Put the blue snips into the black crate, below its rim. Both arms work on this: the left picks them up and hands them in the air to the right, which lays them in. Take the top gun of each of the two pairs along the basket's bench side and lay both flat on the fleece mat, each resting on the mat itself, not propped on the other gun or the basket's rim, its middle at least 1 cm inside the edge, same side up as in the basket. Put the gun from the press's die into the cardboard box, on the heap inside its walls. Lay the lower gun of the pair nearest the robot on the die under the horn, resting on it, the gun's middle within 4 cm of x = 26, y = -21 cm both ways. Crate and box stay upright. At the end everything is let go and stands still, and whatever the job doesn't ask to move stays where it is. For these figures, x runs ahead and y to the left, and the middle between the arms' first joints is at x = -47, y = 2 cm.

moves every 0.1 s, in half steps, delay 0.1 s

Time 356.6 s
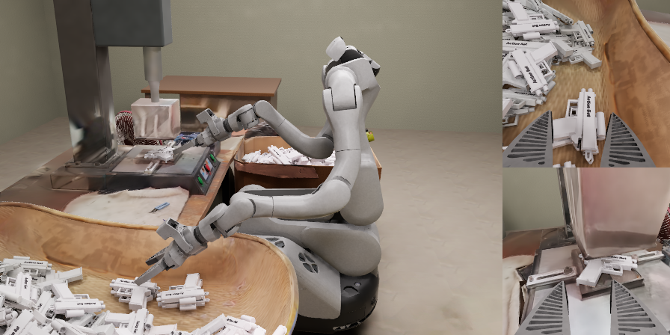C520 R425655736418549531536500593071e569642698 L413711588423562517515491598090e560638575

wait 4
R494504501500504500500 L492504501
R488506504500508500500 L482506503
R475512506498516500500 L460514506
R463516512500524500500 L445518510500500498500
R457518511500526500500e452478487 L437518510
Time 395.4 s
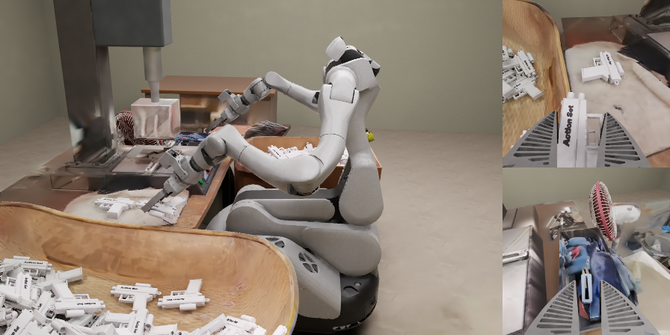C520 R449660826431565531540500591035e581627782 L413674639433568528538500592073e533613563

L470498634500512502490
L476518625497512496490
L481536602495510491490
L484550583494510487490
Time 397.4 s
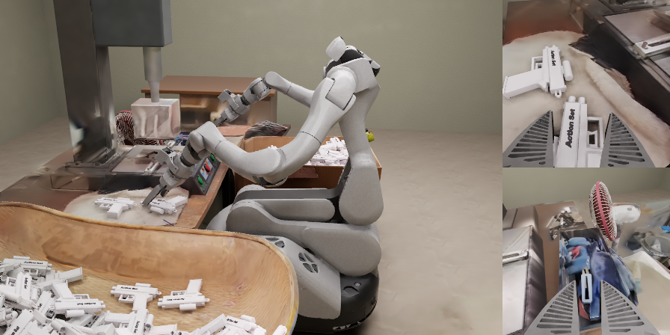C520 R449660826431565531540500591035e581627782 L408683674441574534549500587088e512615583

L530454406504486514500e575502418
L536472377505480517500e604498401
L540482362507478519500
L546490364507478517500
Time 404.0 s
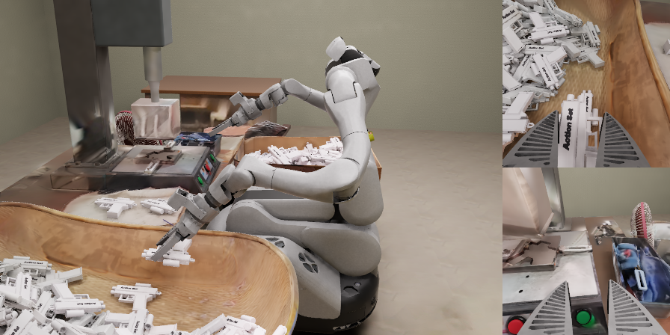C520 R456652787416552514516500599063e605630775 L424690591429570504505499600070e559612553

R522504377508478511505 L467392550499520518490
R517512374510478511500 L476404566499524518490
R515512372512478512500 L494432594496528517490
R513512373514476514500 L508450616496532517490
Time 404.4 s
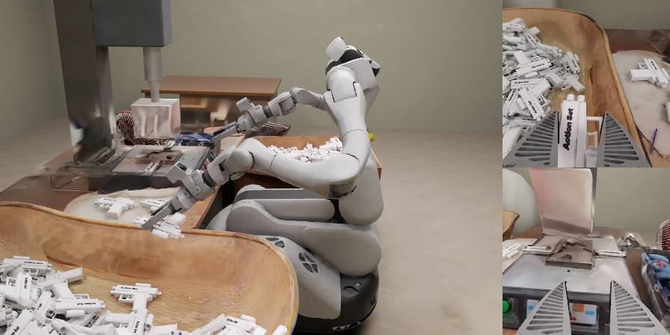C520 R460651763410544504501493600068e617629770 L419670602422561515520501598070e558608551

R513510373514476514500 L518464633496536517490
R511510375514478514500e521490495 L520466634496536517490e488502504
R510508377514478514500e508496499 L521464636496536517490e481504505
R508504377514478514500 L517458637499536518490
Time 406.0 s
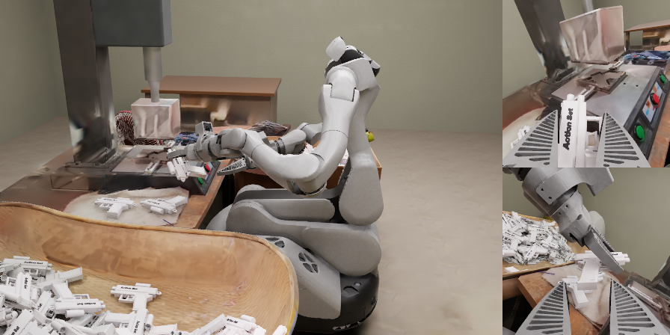C520 R465655684407517467463456581069e613635766 L431648687440538570580526554070e534611560

hold
hold
hold
hold
hold
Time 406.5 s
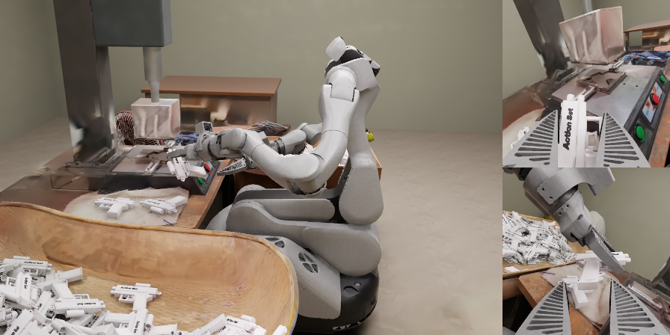C520 R466656684407517467462455581069e612635766 L431648688440537571580526554070e534611560

hold
R489502496502500500500
R479504493504500497500
R456506490505502495500
R439508487505502495500
R438504489
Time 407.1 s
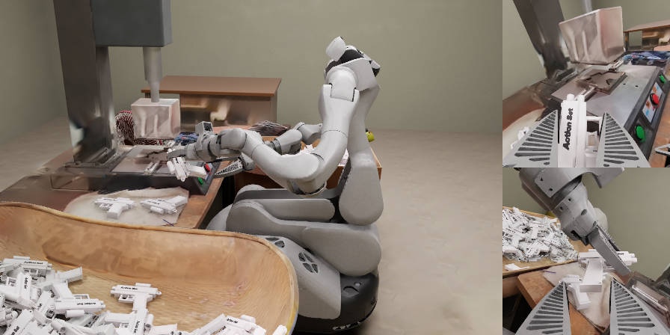C520 R460657681408521467461454580069e608638763 L431648688440537571580526554070e534611560

R446502490502500498500
R467502493
R481500497
R493504497500502498460
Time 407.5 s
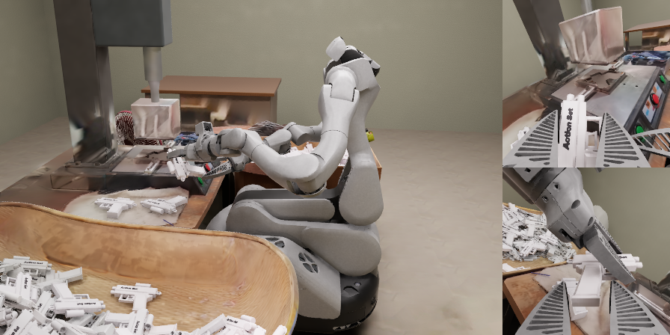C520 R451658680408522467461453579069e599643759 L431648688440537571580526554070e534611560

R498504498500502498460
R498502502500500500479
R498502502500500500483
R498502502500500500484
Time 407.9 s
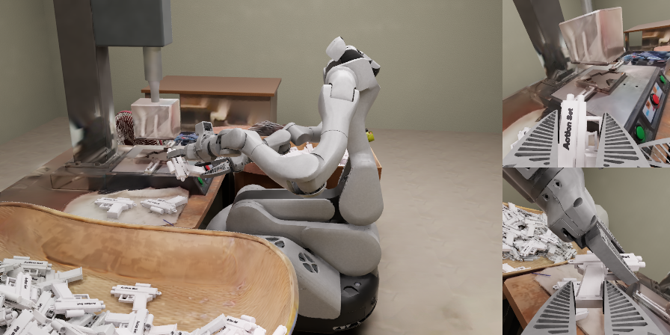C520 R451658679408522467460454579046e598644758 L431648688440537571580526554070e534611560

R500500502500500500484
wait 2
L500500500500500500519
L500500500500500500519
R500500500500500500487 L500500500500500500515
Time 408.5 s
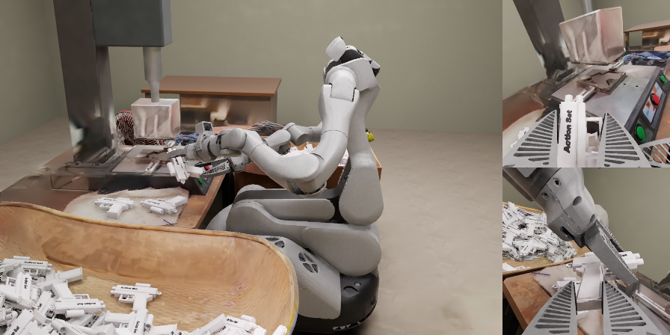C520 R451659679408522467461454579042e598644758 L431648688440537571580527554078e534611560

R500500500500500500488
R500500500500500500488
R500500500500500500488
hold
L507496493
L514492486
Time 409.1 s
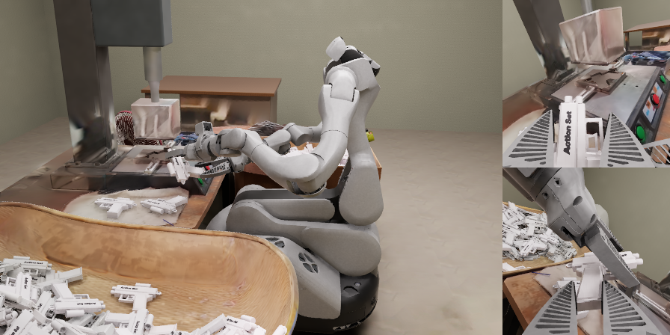C520 R451659679408522467460454579041e599644758 L431648687440537571580527554086e535610559

R497498507498504498490 L528482469
R496496513493510497490 L540476458
R489490534481526495490 L547482450
R485488551472540490490 L551488452
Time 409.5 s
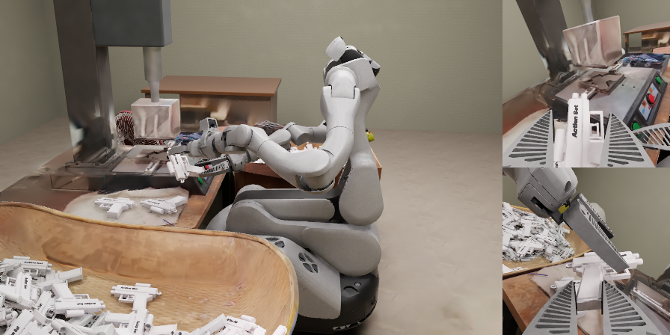C520 R450658682407522472465457583041e599645754 L436642680439536571579527554086e541604554

R485488559466548487490 L541500465
R481484564461552486490 L533510481e535494489
R480484568459552486490 L519506491e520508497
R480484566460552488490 L510508497
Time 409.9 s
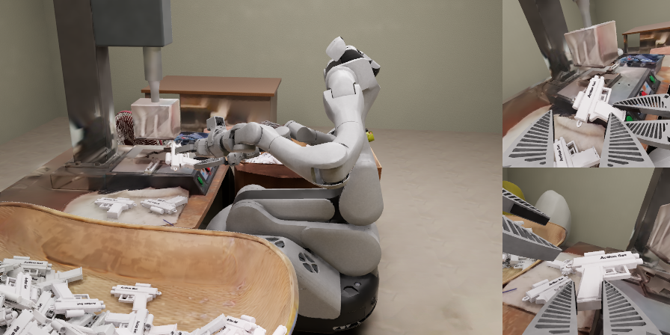C520 R446654695404527499494481598041e602649732 L442639674440537571580527554086e549598549

R471492573468546487490
R461500579476540486490
R447502589486532486490
R437504591492526487490
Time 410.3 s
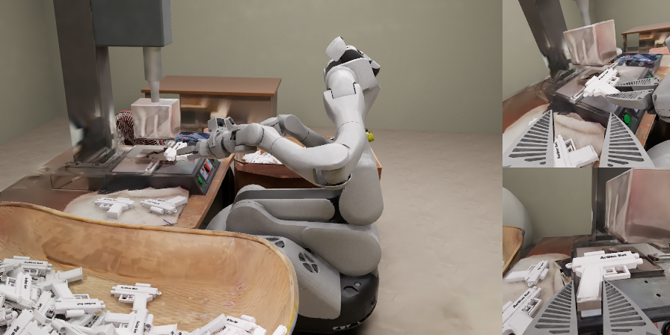C520 R439654713410538523525499597041e593647709 L443640674440537571580526554086e550599549

R435504593494524487490
R436502587494522489490
R451498562497516492490
R465496538497510494490
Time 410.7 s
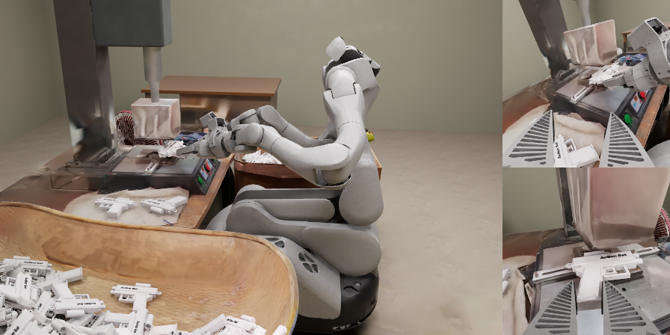C520 R427656733419547536541500591041e573644701 L443640674440537571580526554086e550599549

R482496517
R494496501
hold
hold
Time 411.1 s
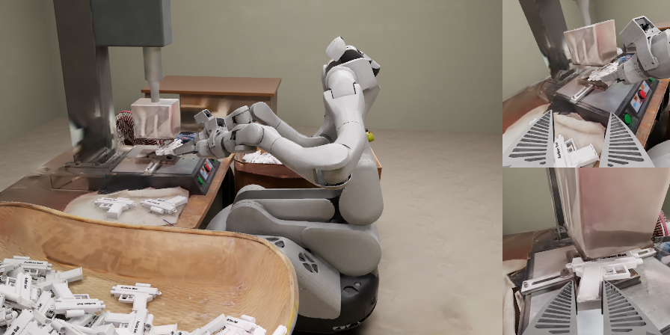C520 R424656736422549538544500590041e567642699 L443640674440537571580527554086e550599549

hold
R492502501498502500490
R483502507496506501490
R466502517491516505490
R451502522487522508490
R446504520489520508490e450478493
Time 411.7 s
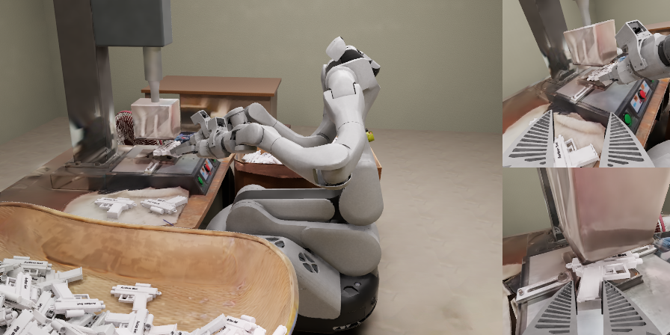C520 R419657739424549542550505586041e563640697 L443640674440537571580527554086e550599549

R448504520491516505490e452482503
R460508518495510505490
R472508512496506503490
R485512506
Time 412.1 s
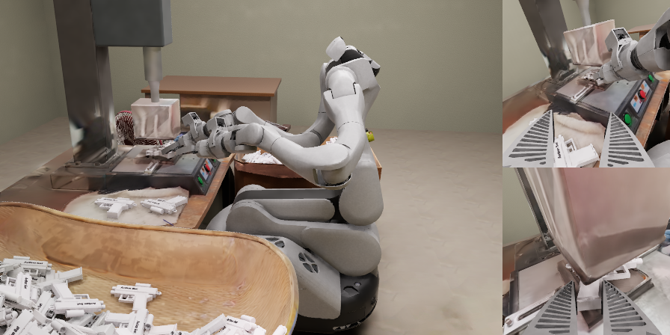C520 R411660742427550547559511580041e555637697 L443640674440537571580527554086e550599549

R490510502e497508519
R494508501e501512520
R497504505
R498498498502498502524
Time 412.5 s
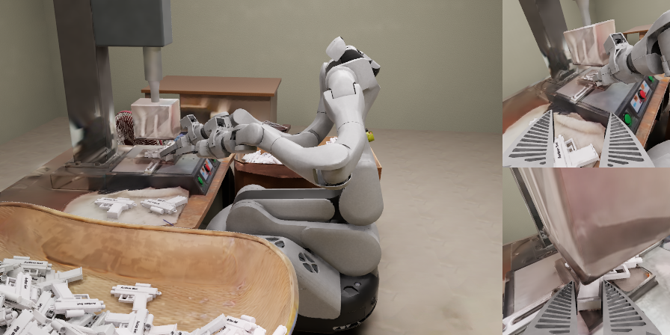C520 R410663743427550547560512579041e554637699 L443640674440537571580527554086e550599549

R497496496502498502524
R499496496500500502517
R499498496
R499498496
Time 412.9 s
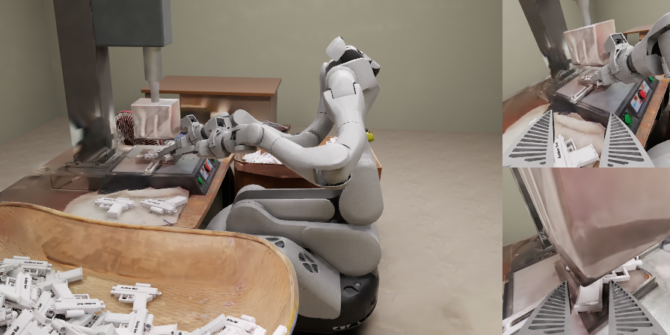C520 R409662744427550547559512580062e554637699 L443640674440537571580527554086e550599549

hold
hold
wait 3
R507494495
R515486490
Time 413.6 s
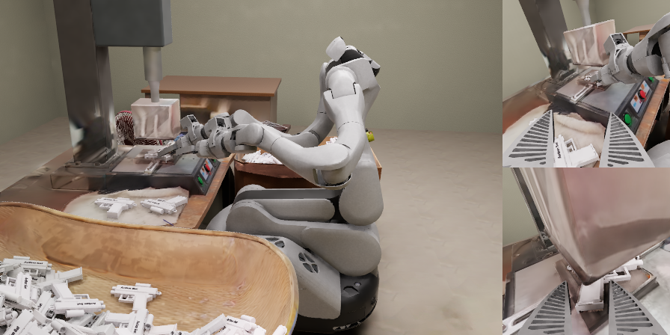C520 R409662743427549547559512580063e555638699 L443640674440537571580527554086e550599549

R538474482504492497500
R557464477508486497500
R576462480512474496500
R584464481515464494500
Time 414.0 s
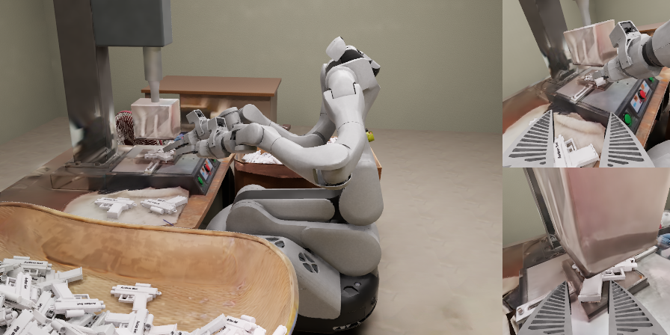C520 R417654738423548542553509585063e561640699 L443640674440537571580527554086e550599549

R568476492515470494500
R546486495512480496500
R522496497506490497500
R508502499
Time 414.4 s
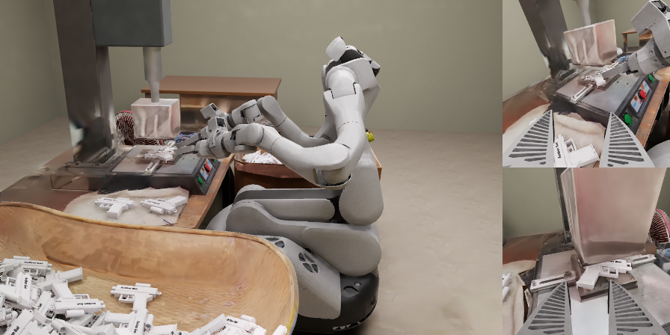C520 R429649736418547532537501593063e569645706 L443640674440537571580527554086e550599549

hold
hold
hold
hold
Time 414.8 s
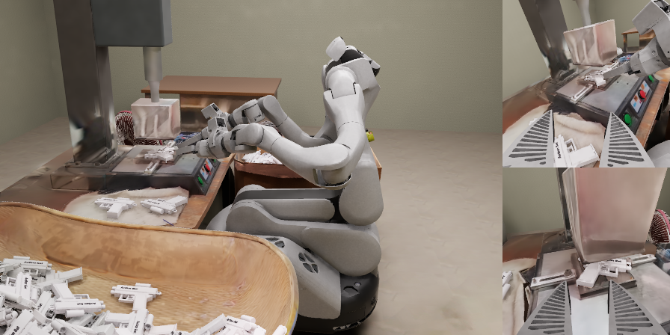C520 R429650736418547532536500593063e569646707 L443640674440537571580527554086e550599549

hold
hold
hold
hold
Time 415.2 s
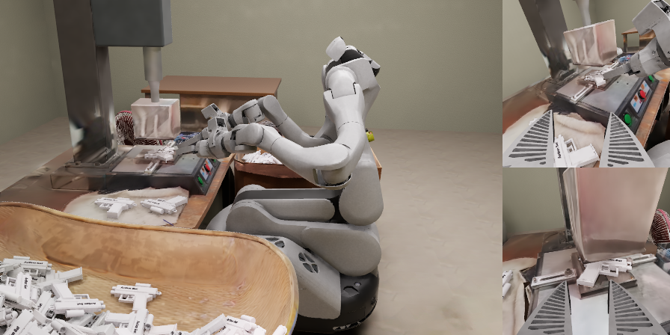C520 R429650735418548531536500593063e569646707 L443640674440537571580527554086e550599549

hold
hold
hold
hold
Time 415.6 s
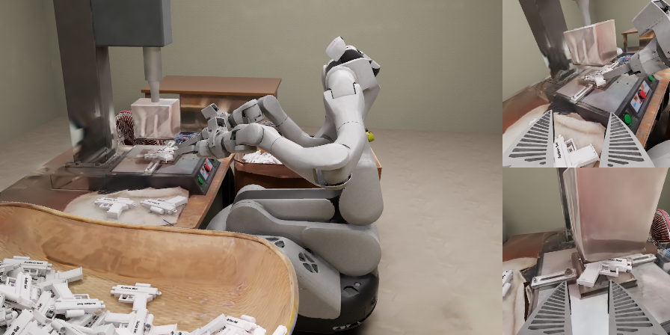C520 R430650735418548531536500593063e569646707 L443640674440537571580527554086e550599549

hold
hold
hold
hold
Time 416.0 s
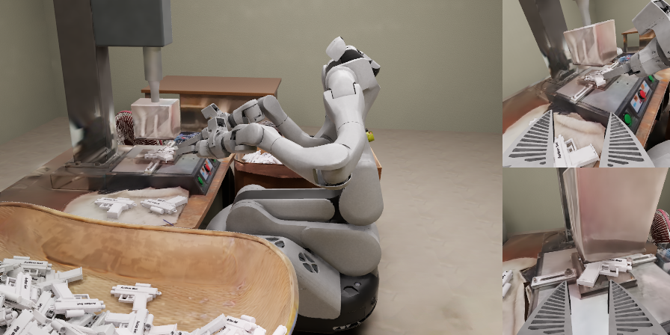C520 R429650735418548531536500593063e569646707 L443640674440537571580527554086e550599549

done
